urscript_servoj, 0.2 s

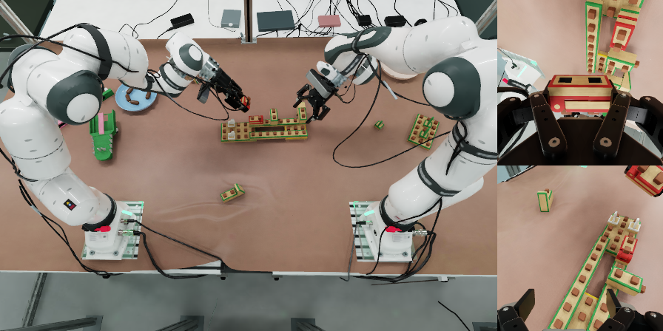R joints 19 10 2 -133 52 122 -135, 391 -214 144, -34 60 -72, 87 49 -1, 88. L joints -37 20 -1 -114 -66 128 -91, 407 4 191, -28 -68 -67, 93 -2 -37, 64. Camera -268 -27 1087, 42 2 -91, 0 -100 -2
servoj([0.3273, 0.1738, 0.0304, -2.3143, 0.8995, 2.1333, -2.3637]) # right
rq_move(2) # right
servoj([-0.6527, 0.3533, -0.0158, -1.9825, -1.1445, 2.2340, -1.5940]) # left
rq_move(70) # left

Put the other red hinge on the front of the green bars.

rq_move(3) # right
servoj([-0.6522, 0.3594, -0.0218, -1.9664, -1.1733, 2.2366, -1.5932]) # left
rq_move(185) # left
